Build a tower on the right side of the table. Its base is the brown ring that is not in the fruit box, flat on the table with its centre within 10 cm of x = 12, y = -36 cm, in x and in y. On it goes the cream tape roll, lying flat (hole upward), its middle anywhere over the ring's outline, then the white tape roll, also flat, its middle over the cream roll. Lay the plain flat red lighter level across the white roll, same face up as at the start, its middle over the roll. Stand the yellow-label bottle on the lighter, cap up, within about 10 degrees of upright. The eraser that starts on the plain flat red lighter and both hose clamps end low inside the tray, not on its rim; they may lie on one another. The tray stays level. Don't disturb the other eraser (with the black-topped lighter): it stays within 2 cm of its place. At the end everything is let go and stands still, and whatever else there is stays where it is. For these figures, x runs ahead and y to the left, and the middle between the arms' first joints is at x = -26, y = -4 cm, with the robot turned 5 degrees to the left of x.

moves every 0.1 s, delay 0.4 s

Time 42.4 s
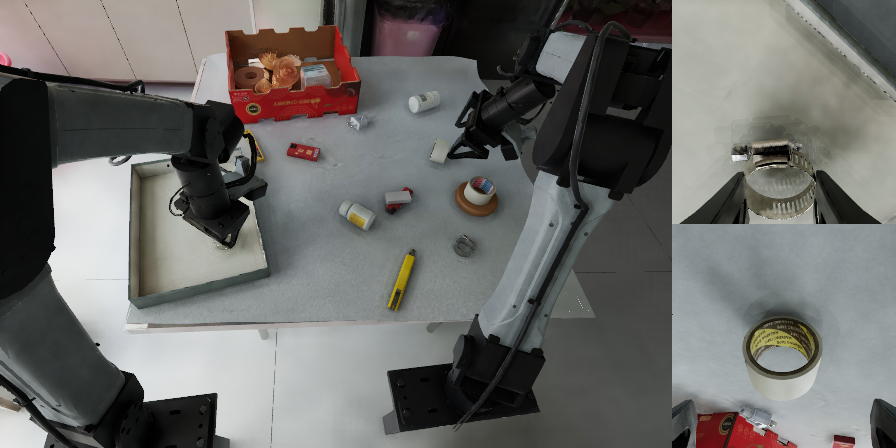C555 R569622390466589528468517407085 L458634332500600500584499446034

R493517504
R496511502
R497508501
R499504500
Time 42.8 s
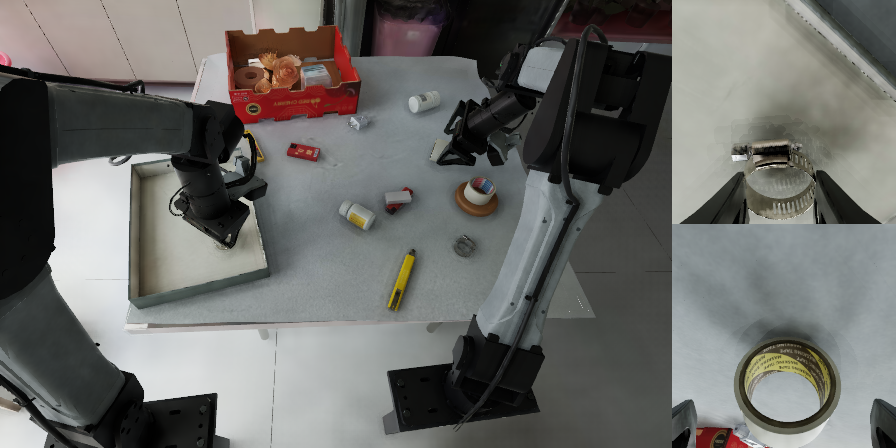C555 R566631392465589528470518406085 L458634332500600500584499446034

R499502500
hold
hold
hold
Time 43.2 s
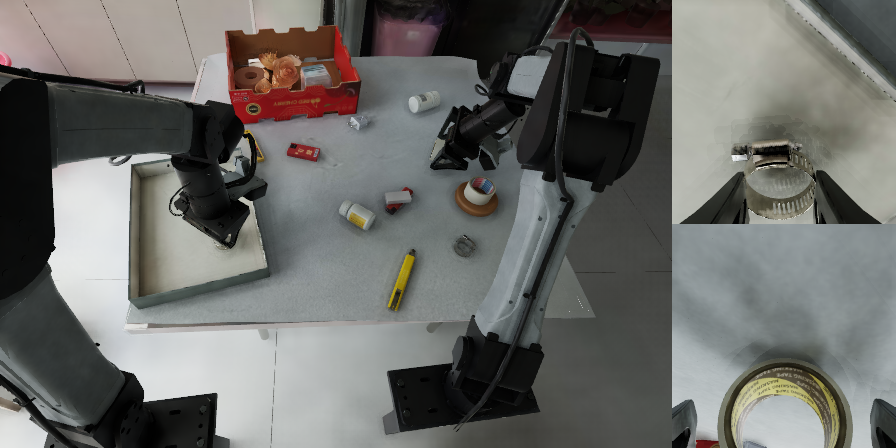C555 R564635393465590528470518406085 L458634332500600500584499446034

R500500500499501500460 L500499500500500500526
R500500500499500500460 L500499500500500500526
R500500500499500500475 L500499501500500500517
R500499500500500500490
R500499500500500500491
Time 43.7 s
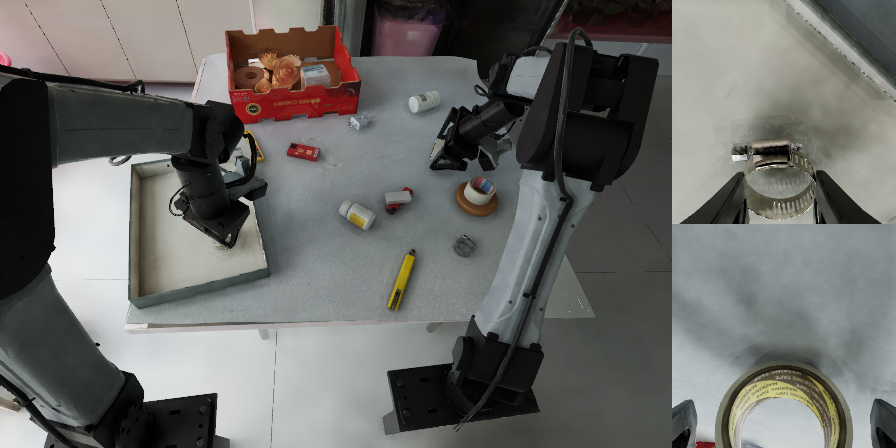C555 R564635393465590528469517406075 L458634332500600500584499446039

R500500500500500500491
R502480502501500497490 L501485504503500499500
R503460505503500493490 L502470508505500499500
R510449499502498479490 L502456509505500499500
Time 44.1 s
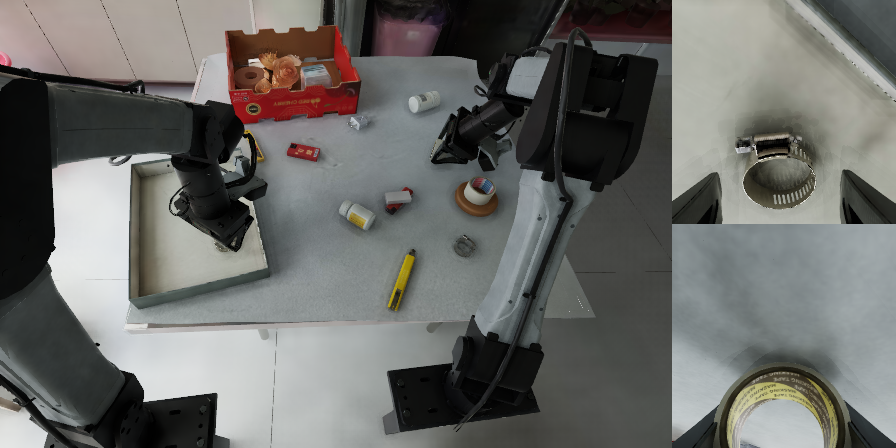C555 R564635393466590528469517406049 L458634332500600500584499446059

R516441493502497466490 L503447512506500498500
R523443480500495453490 L503453510505500499500
R531446476500494446490 L502462507503500499500
R537454471498494442490 L501474504
R541464464494495440490 L501480504501500500500
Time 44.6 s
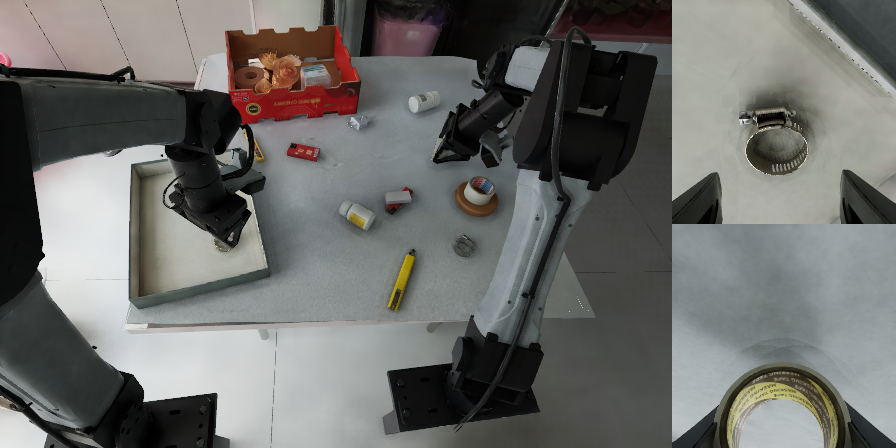C555 R564632390474594520472512405049 L458627331500600499584499446059

R543468462492496439490 L501485504
R543465461492496438490 L502488506
R543464463495496442490 L502491506
R541464465497496446490 L502492505
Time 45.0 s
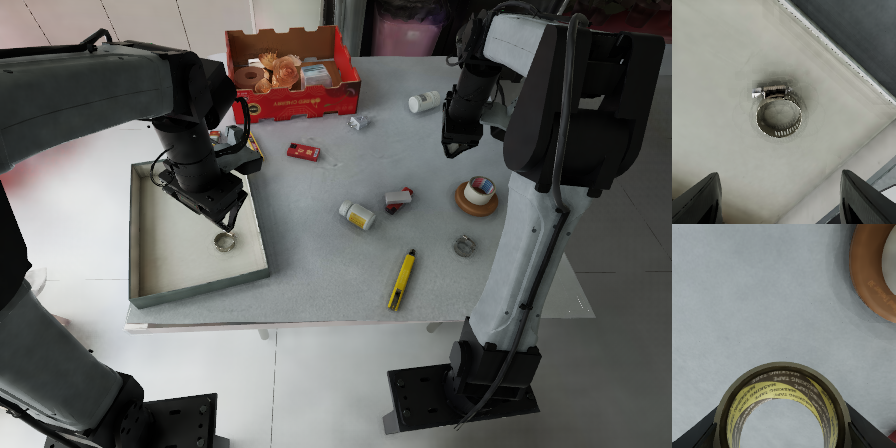C555 R567622382520597514487517402049 L458617331500600499584499446059

R533480476499497454490 L502492505
R525494486500497461490 L501492505
R516502494502498473490 L501493505
R511509496501499483490 L501496503
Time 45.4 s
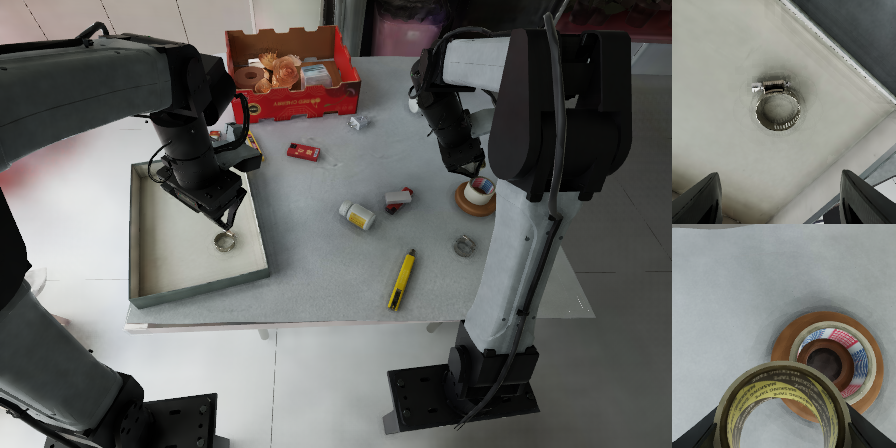C555 R576621368568573504502503400049 L458616331500600499584499446059

R507502498502500490490 L500498501
R505494500502500494490
R504492500502500495490
R503493500502500496490
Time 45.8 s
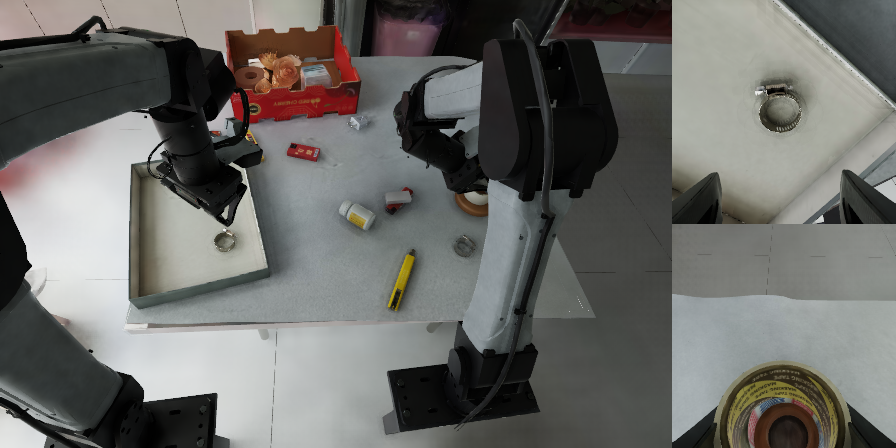C555 R582624363588547505507498400049 L458614332501600500584500446059

R503494500502500497490
R503494500502500497490
R502495499
R502496499
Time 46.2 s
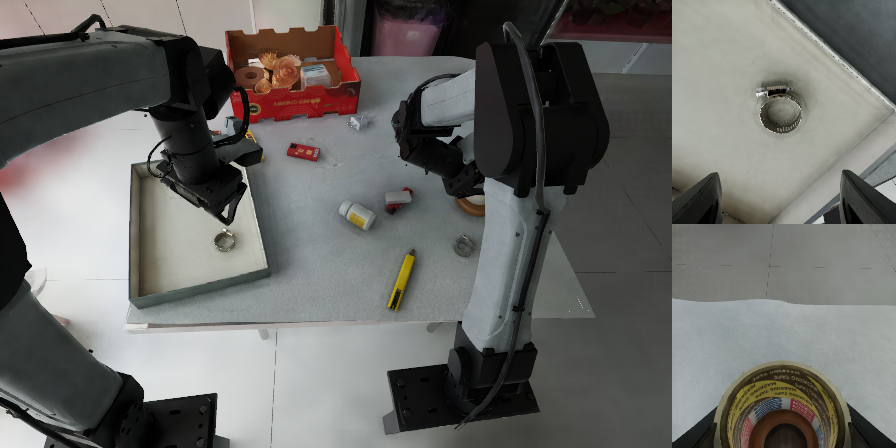C555 R583625363590544505507498400049 L459614332501600500584500446059

R501497499
R501498500
R500498500
hold
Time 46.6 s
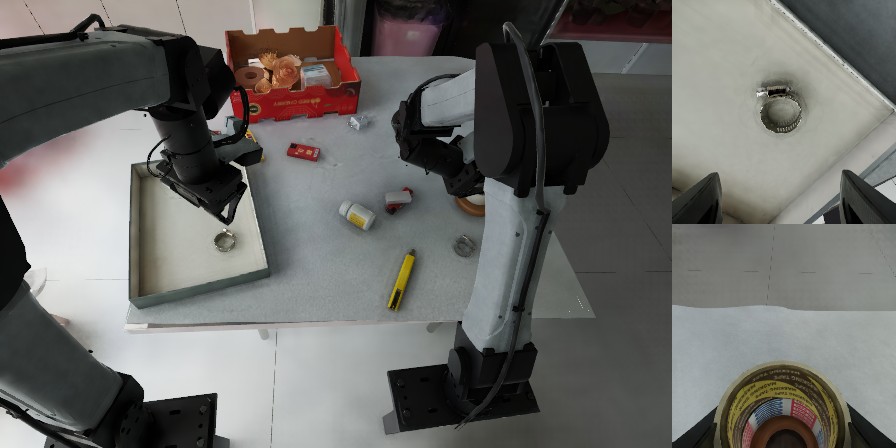C555 R583624363591541505507499400049 L459614332501600501584500446059

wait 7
R500502500
R500504501
R500505500
R500505500
R500505499500500501538
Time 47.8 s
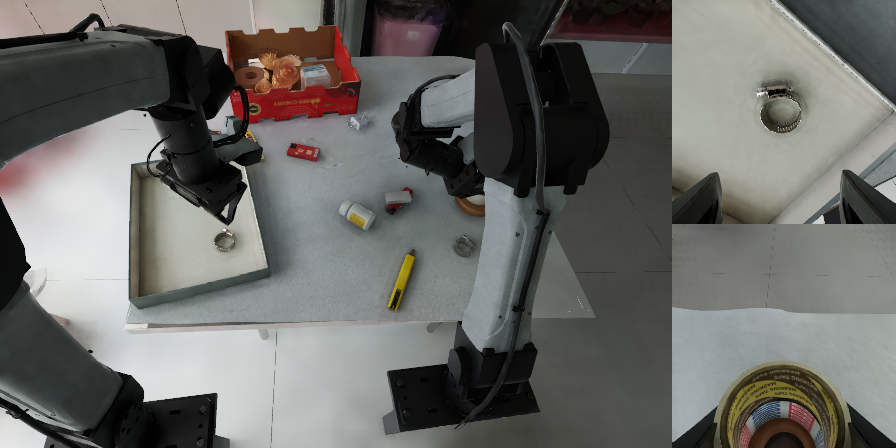C555 R584624363591541505507499400049 L459614332501600501584500446059

R500505499499500501538
R500504499499500501522
R501503499
R500503499
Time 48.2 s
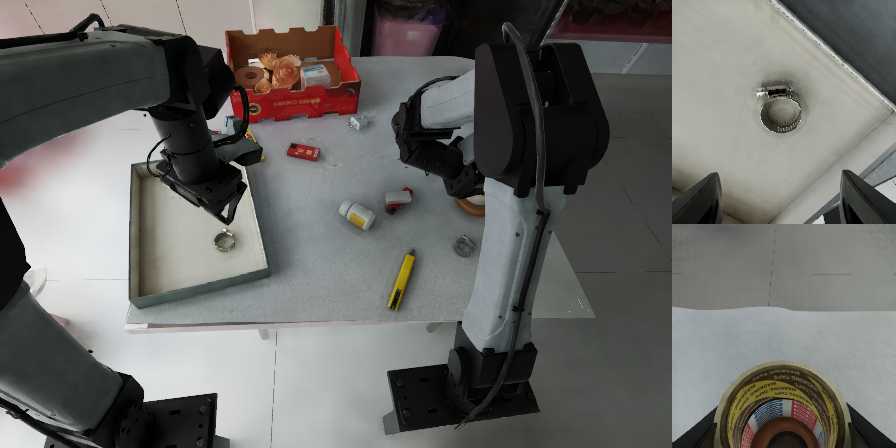C555 R584624363591541506507500400056 L459614332501600501584500446059

R500503499
R492490501500500501500 L494497500502496499500
R484479503502500501500 L488493501504493499500
R465468509504496503500 L482490500506487498500
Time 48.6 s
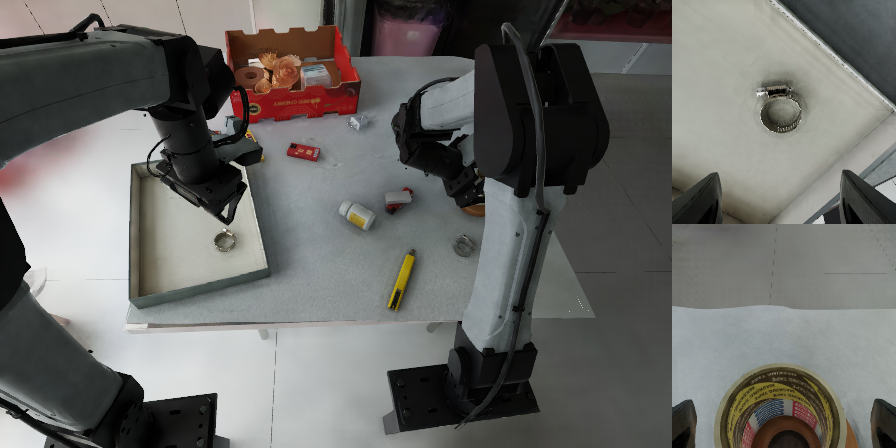C555 R584625363591541506507501400086 L459614332501600501584500446059

R449462514507493506500 L476491499507482497500
R432470518504485510500 L474493500509478497500
R422480521501480513500 L475493501511475496500
R417491522494473515508 L476493500510474496500
